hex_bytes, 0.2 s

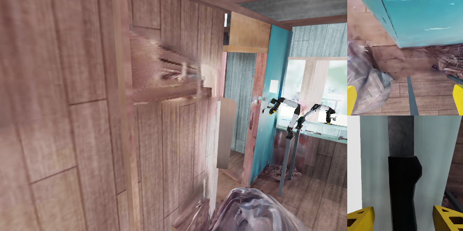R 2508 1040 3123, 19 98 -8, -58 5 -82, 53. L 1386 784 2780, -30 91 30, 69 -2 72, 93. Camera 2060, 0 28 96, 100 0 0

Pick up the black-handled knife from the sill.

7F68077FE800800800723800800800800800800000
